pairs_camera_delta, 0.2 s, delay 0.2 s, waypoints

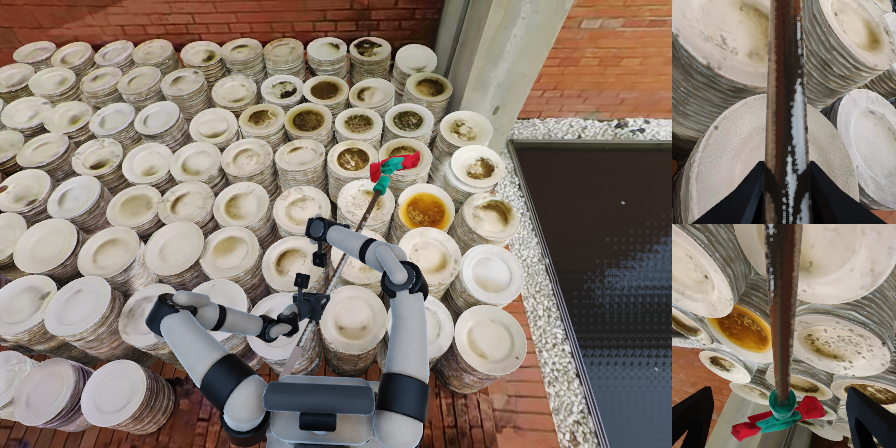R 15 35 1217, 50 14 86, -84 -16 52, 71. L -36 235 1201, 64 -21 74, 77 6 -64, 22. Camera 1766, -1 -54 -84

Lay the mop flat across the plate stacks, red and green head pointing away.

R: position x=+15 y=+30 z=+37 rotation rx=-4.4 ry=-1.0 rz=+2.6 grip=-14 | L: position x=+0 y=+1 z=+0 rotation rx=+0.0 ry=+0.1 rz=+0.1 grip=-22
